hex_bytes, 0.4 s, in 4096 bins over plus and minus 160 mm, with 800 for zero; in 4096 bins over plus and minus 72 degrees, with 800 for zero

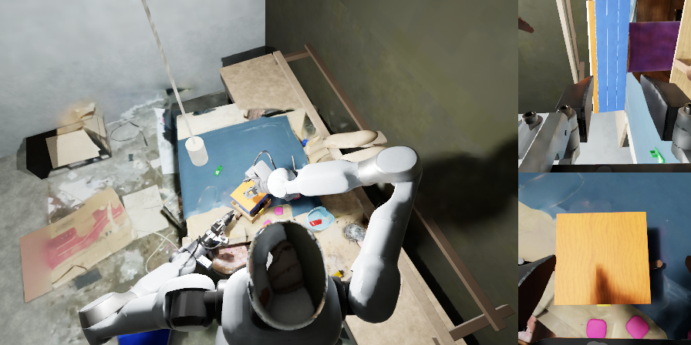R -45 1104 569, -36 84 41, 69 -5 72, 98. L -138 1217 484, 64 6 77, -3 100 -6, 40. Camera 1342, -1 87 50, 100 2 0

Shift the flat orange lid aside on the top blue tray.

8008017FF8008008000007E078B82986383B80396F
